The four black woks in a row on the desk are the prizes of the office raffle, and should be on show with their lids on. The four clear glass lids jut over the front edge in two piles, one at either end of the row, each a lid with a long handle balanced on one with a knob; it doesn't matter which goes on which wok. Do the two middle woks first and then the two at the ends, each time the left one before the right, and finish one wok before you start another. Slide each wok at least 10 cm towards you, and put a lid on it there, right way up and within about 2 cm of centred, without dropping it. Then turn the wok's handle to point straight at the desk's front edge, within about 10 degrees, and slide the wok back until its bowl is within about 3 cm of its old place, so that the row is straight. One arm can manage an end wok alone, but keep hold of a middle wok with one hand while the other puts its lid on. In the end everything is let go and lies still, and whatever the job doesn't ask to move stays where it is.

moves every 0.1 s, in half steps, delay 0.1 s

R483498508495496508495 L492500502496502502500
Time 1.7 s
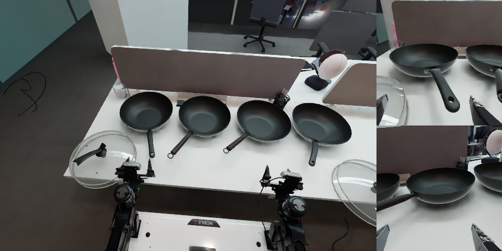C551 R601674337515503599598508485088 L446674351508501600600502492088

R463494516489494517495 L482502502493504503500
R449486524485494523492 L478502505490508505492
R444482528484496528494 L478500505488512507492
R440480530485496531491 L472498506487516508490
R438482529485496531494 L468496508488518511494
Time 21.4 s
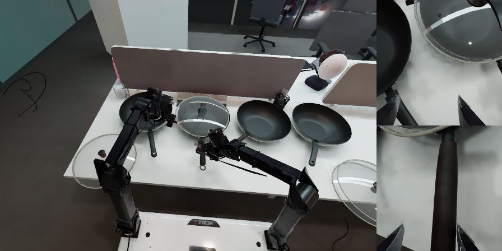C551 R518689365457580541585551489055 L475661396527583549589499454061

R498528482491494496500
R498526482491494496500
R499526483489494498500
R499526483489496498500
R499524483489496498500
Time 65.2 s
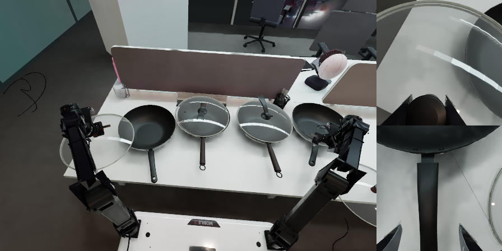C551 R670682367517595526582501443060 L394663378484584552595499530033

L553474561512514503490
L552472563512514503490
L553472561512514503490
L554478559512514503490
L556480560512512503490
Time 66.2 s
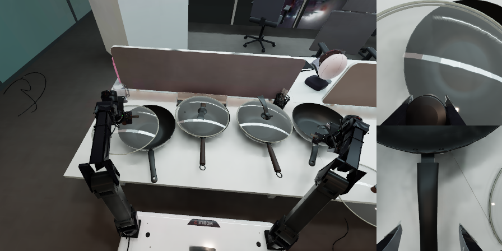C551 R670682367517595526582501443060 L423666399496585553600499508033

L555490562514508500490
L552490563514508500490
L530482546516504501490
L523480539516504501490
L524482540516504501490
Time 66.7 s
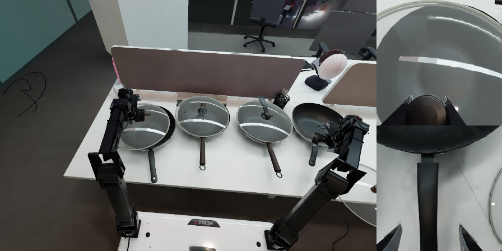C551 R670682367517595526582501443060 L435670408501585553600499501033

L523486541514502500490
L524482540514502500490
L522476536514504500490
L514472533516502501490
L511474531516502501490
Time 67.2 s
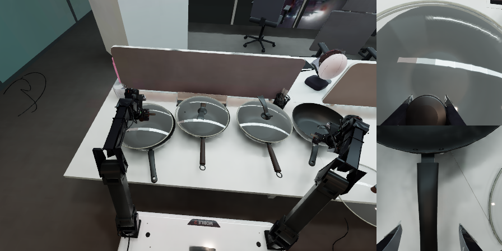C551 R670682367517595526582501443060 L440674411501585553600499499033

L510474528514500500490
L512474529514500500490
L512474529516502498490
L510474528516502498490
L505470525514500500490
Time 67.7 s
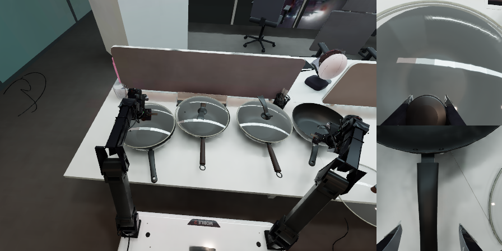C551 R670682367517595526582501443060 L442675413501585553600500498033

L505470522514500500490
L503468521514500500490
L501468520514500500490
L501468520514500500490
L501468520514500500490
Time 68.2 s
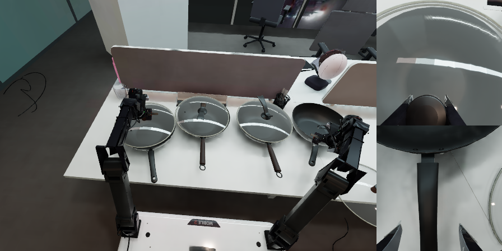C551 R670682367517595526582501443060 L442675414501584554600500498033

L501472517513500499490
L501482510508500498490
L501490503
L500492500
L500492500
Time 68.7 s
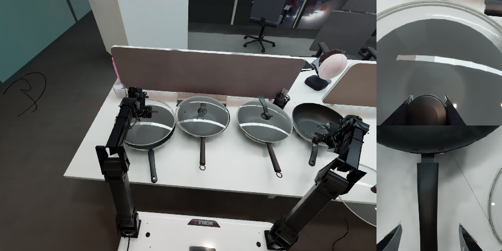C551 R670682367517595526582501443060 L442673417501582558600500498033

L502510504
L503528507498500499490
L502540508
L503548507494500498490
L504548505494500498490
L503544502
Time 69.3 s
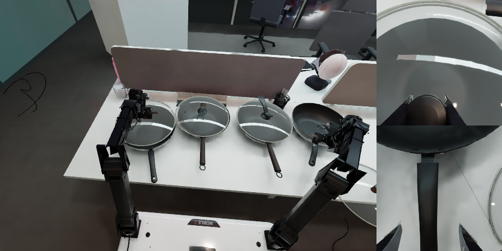C551 R670682367517595526582501443060 L442677418502581558600499498033

L503544502
L503548502
L503538502497500501524
L504524501497500501524
L502520497496502499519
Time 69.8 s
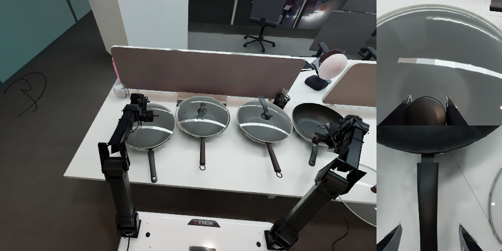C551 R670682367517595526582501443060 L443680420502579561600499498044

L501548477481502500500
L500562471476500501500
L500562471476500501500
L499552476480500501500
L500516474487500501500
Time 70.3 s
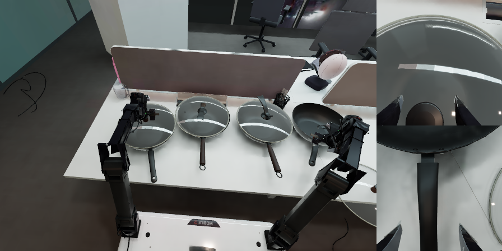C551 R670682367517595526582501443060 L443681420502579561600499498055

L500480474494500501500
L503454452496498499507
L506436432496496499507
L511466421493494500500
L515504419488492500500
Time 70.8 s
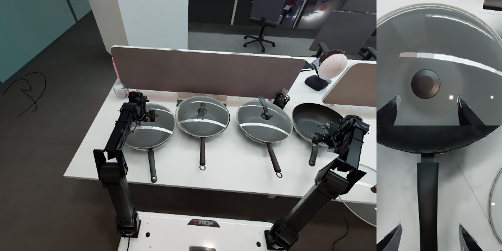C551 R670682367517595526582501443060 L444674410502582558600499499061

L514522423486490500500
L514518428486490500500
L514512428488488500500
L512514427488488500500
L513516425488488500500
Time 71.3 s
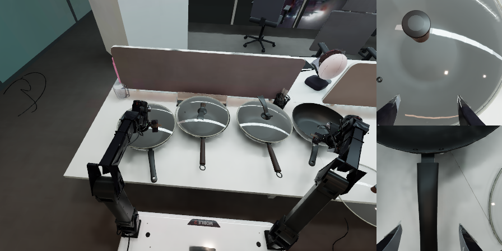C551 R670682367517595526582501443060 L448676392499587550600498505061

L512516422488490500500
L513516425488490500500
L512516427488488500500
L511518424487488501500
L511518424487488501500
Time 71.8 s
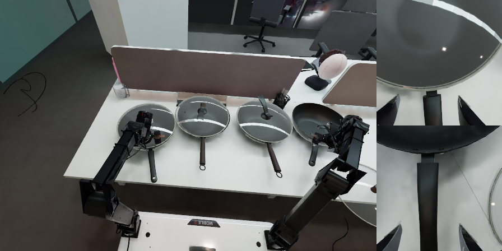C551 R670682367517595526582501443060 L452679374497590543599497512061

L508516429487490501500
L507514438489490502500
L504512446492490502500
L502512456492492502500
L500510464492492502500
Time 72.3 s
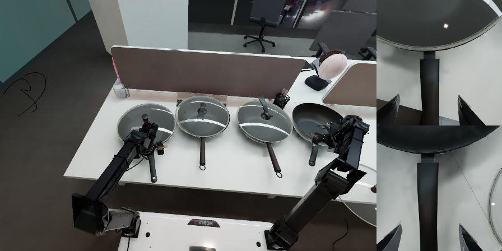C551 R670682367517595526582501443060 L456681360496593537598498517061

L499508476493494503500
L498508477495496504500
L497508479496496502500
L497508479496496502500
L497506479495496504500
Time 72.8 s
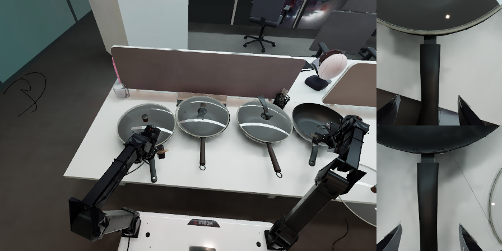C551 R670682367517595526582501443060 L457682355495594535598498520061

L497506479495496504500
L497508479495496504500
L496506483495498504500
L495506490
L493504493
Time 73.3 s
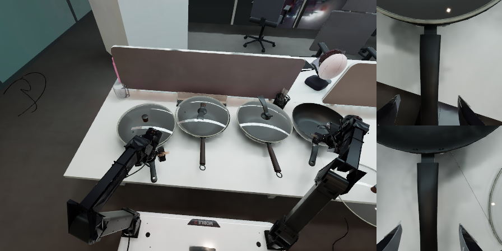C551 R670682367517595526582501443060 L458683352495594533598498521061

L493504496
L494504494
L494504494
L495504497
L497502498
hold
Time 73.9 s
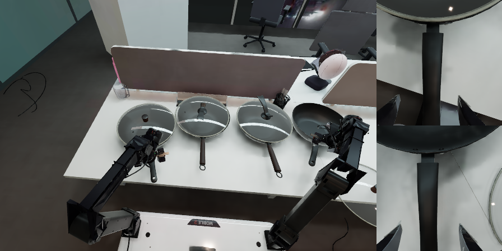C551 R670682367517595526582501443060 L457683351493594532598500521061

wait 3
L497520508
L496536517
L499546523501500498493
L501548524504500498493
L504540519504502498491
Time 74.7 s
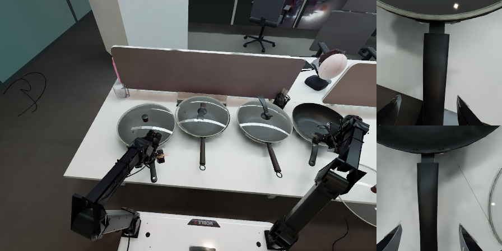C551 R670682367517595526582501443060 L455691353491595530597501524057

L504532517502502497495
L504514512502502497460
L505504508502502497460
L507498504502502497464
L501498503503502499473
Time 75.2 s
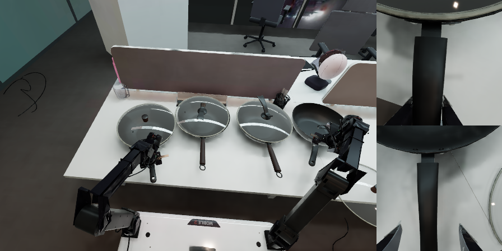C551 R670682367517595526582501443060 L456696355493595531597500524028

L501498503503502499473
L502498504503502499473
L488490514504504501490
L478480524507508500490
L470476535511514502490
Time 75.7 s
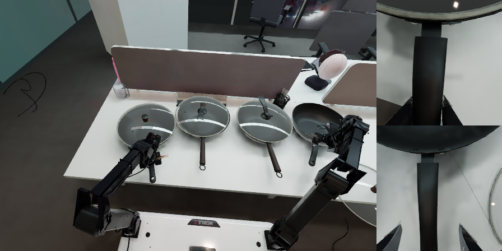C551 R670682367517595526582501443060 L455696355493595530598500522028

L465472546515514503490
L462474559518514505490
L461474570521514504490
L468472582522510503490
L474472588521508501490
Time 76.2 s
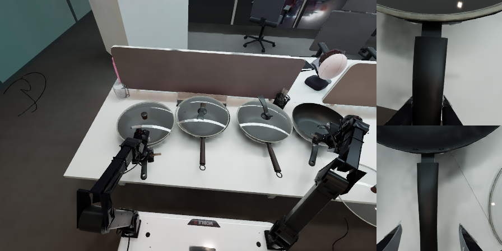C551 R670682367517595526582501443060 L447695360496595530599500512028

L483470592521506501490
L489470593521502501490
L487470589519504500490
L483470589520508499490
L474470583518514498490
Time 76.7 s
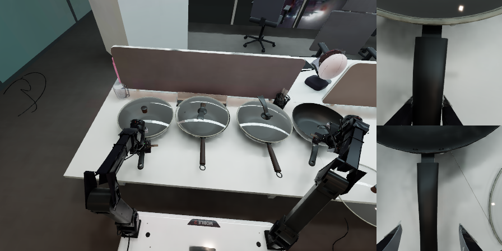C551 R670682367517595526582501443060 L442695373497595530600501508028

L471470581518518498490
L470472576518522498490
L475474567518522498490
L486476558518518498490
L496478550517514496490
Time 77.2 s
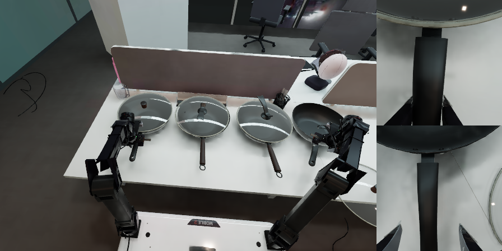C551 R670682367517595526582501443060 L433695382500595531600501497028

L498482547518512495490
L503486535515510495529
L507488526512506496529
L511492517508504495523
L509504497498502496505
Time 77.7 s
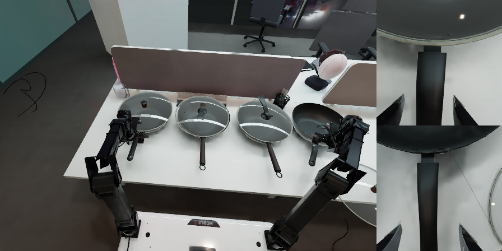C551 R670682367517595526582501443060 L431694388502593536600501492053

L509506489495502497500
L508506484493502496500
L508506484493502496500
L507502490495502497500
L508500495
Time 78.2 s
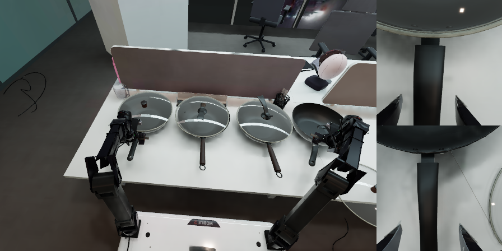C551 R670682367517595526582501443060 L432695385503594533600500492055

L507500497
L506498499
L507498500
L506498499
L504498501
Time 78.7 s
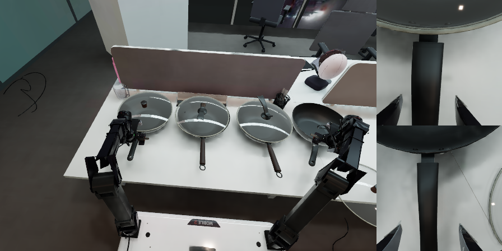C551 R670682367517595526582501443060 L432695385503595532600499491055

hold
hold
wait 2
R495518504 L499484497
R490538508 L498468492
R494546513501500498491 L498446484500500500505
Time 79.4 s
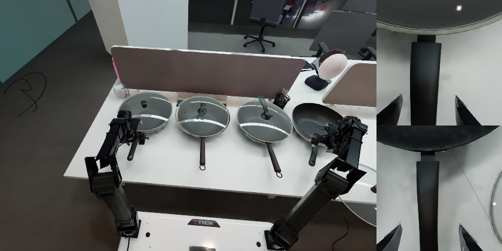C551 R669685367516595525582501443060 L433694385504595532600499491055

R505542515505500496491 L497430479500500500505
R510532514505502496495 L497438479
R508518510 L497442479
R507510507 L498438477
R505508503499500497460 L498458482
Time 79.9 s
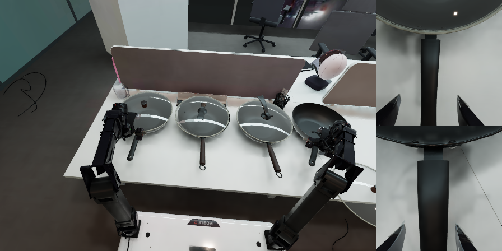C551 R669694369516595527582502443052 L432678382504595532600499491059

R503504502499500497460 L498486489
R502500501500500500463 L499504494
R501500503500500500473
R501500503500500500473
R502500501500500500473
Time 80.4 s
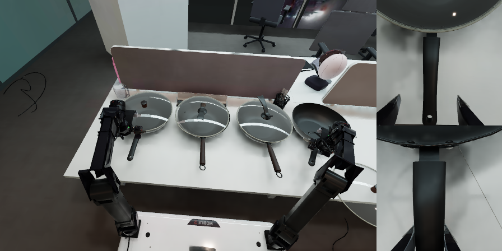C551 R669695369517595526582501443028 L432674380504594532600499491059

R510496485500494500490
R520492470497490501490
R527490455496484502490
R533490443493482503490
R533490438493482503490
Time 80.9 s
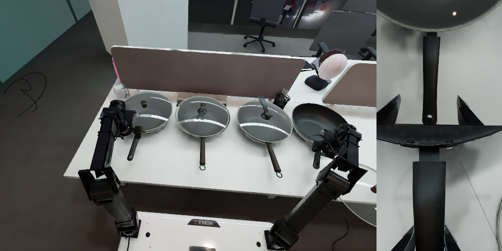C551 R673695365515595527586501450028 L432674380504595532600499491059

R534492436494482501490
R532494437494484501490
R528494435497486501490
R515494429497492501490
R503492426
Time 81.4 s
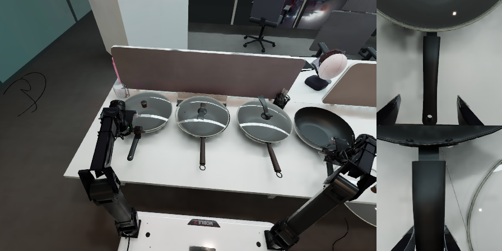C551 R681695352510596527593501462028 L432674380504595532600499491059

R495490423
R496492426498500499490
R499492428
R504490428498496499490
R505490434
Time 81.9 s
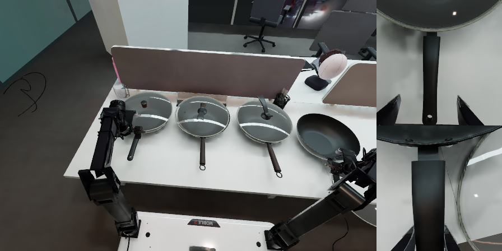C551 R680695337508596527593502464028 L432675380504595532600499491059

R504492438498496499490
R502490461498498499529
R500490481498500499529
R497490493498500499523
R495494497500500500505
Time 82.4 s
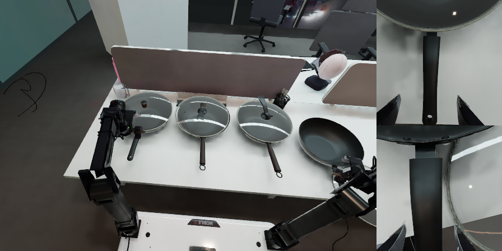C551 R682694328508596527594502465053 L432675380504595532600499491059

R497494498
R497494498
R497498498
R497478493
R495460490
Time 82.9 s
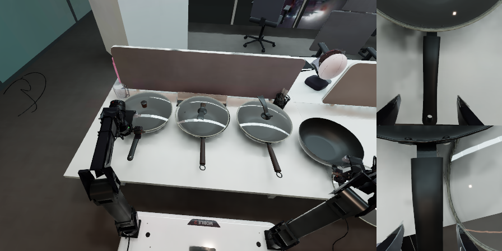C551 R681693327508596526594502465055 L432675380504595532600499491059

R500442486501502498506
R504436483505504496506
R524466485511516490500
R544494491517526485500
R560512496522532481500
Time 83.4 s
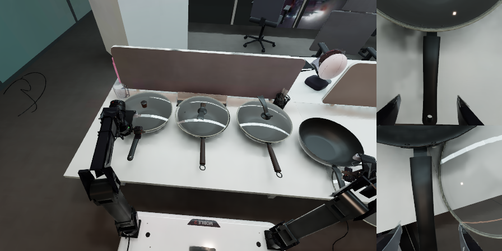C551 R684683324515595529591498459061 L432675380504595532600499491059

R565512499524534478500
R567508500525534476500
R569506500525534476500
R569506497525534476500
R570506495525534476500
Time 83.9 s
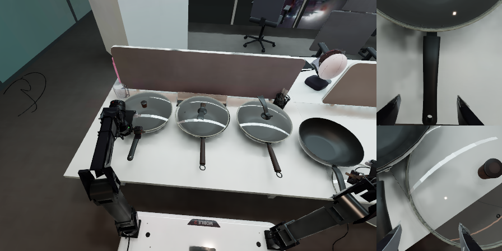C551 R697688322538585537577494436061 L432675380504595532600499491059

R570506495524534475500
R571504494524536475500
R572508492524536475500
R570508491522534476500
R549502494515524484500
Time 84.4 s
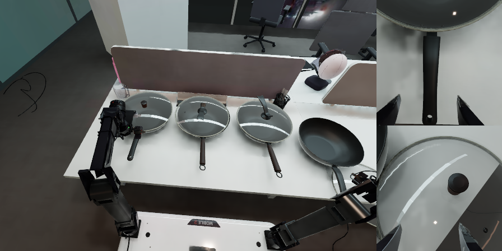C551 R711691321561570537556495417061 L432675380504595532600499491059

R541498496513520484500
R539502495513520484500
R538506493512520486500
R531502496510516488500
R522498500508510491500
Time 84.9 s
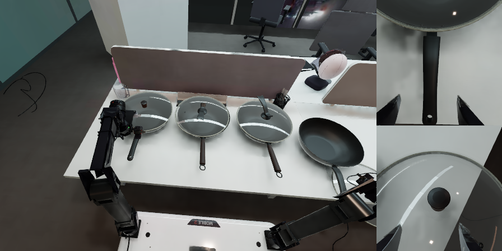C551 R719693319573561532542498409061 L432675380504595532600499491059

R519500500507508493500
R520502499505508492500
R521502497505510492500
R521500497505512492500
R520500499508512491500
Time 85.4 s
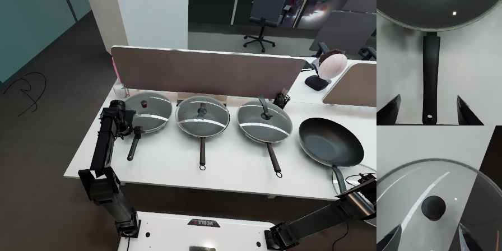C551 R722694319577556530537500407061 L432675380504595532600499491059

R516500498505508492500
R510498499503504495500
R508498498
R507498500
R507498500
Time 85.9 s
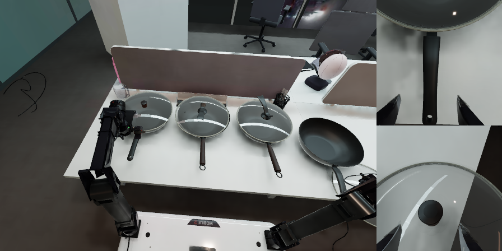C551 R724694319579554529533502406061 L432675380504595532600499491059

R507496500
R506496499
R503496499
hold
hold
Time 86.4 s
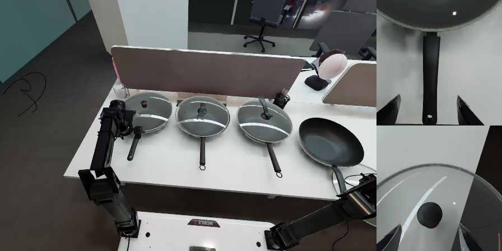C551 R725694319580553529533502406061 L432675380504595532600499491059

hold
R507514507
R516526513
R525538516
R531538518
R532534516501500498491
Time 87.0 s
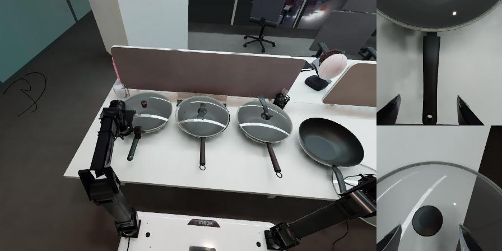C551 R729700321580553528532502405061 L432675380504595532600499491059

R531530515501500498491
R518514509500500500460
R506502502500500500460
R500496500500500500462
R499498502500500500468
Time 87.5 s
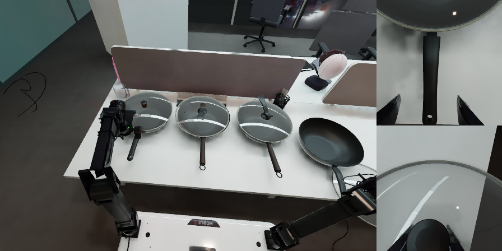C551 R733705323580553528532502405033 L432675380504595532600499491059

R499498502500500500468
R500498500500500500468
R500480500
R499462502
R499466502
R503470502
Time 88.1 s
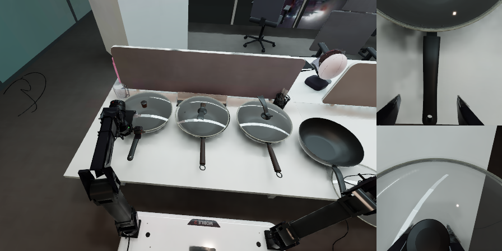C551 R732705323578556528532502405033 L432675380504595532600499491059

R509468504503500492490
R509466504504500491490
R527458496504498491490
R544450488504498491490
R565440478502498489490
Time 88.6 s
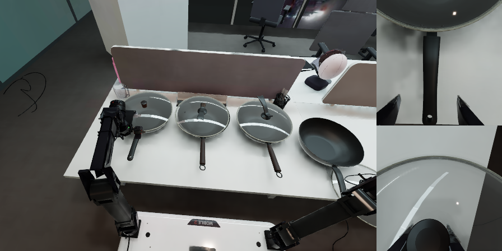C551 R732705322576559528533502406033 L432675380504595532600499491059

R576430471503500485490
R580424473504498483490
R575392480505496482490
R569362490505492482490
R549338501506490480490
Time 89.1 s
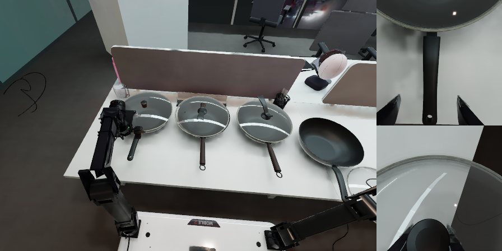C551 R746699314574562525530502405033 L432675380504595532600499491059

R533328507506490480490
R512336518505488484490
R500342526505486484490
R482380546505484484490
R470414561505482484490
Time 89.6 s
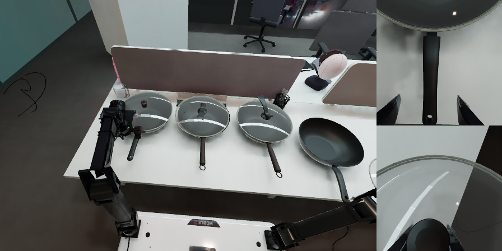C551 R750672315575560530535503406033 L432675380504595532600499491059

R463432564504482486490
R459430571506480483490
R460424572507480478490
R464420570509480475490
R468422567509482475490
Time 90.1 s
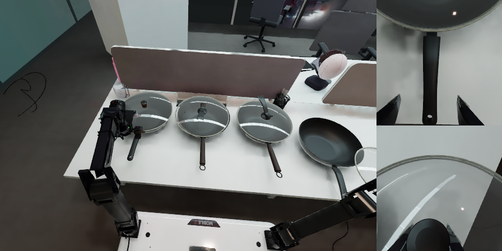C551 R737671329567564538546504411033 L432675380504595532600499491059

R468426567511482476490
R469428570511482476490
R466430574511482476490
R468430575511484476490
R469430573513484477490
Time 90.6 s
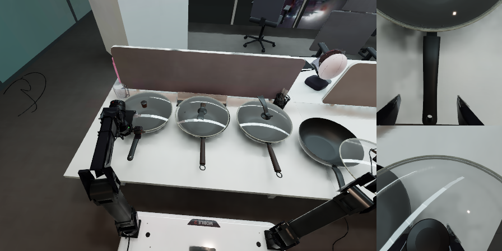C551 R726671343563563545556504417033 L432675380504595532600499491059

R472432572513486477490
R474434574513486477490
R475436572513488477490
R475438575514488478490
R477438576513490480490
